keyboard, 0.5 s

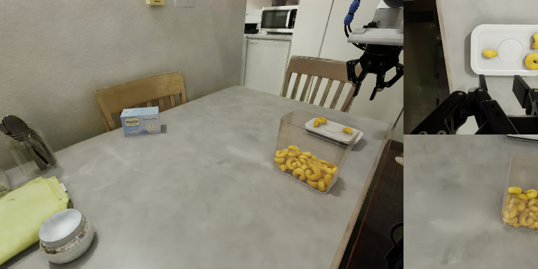R 479 209 570, 1 100 0, -64 1 77, 38. Camera 374, -1 51 86, 100 2 0

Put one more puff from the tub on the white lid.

esc
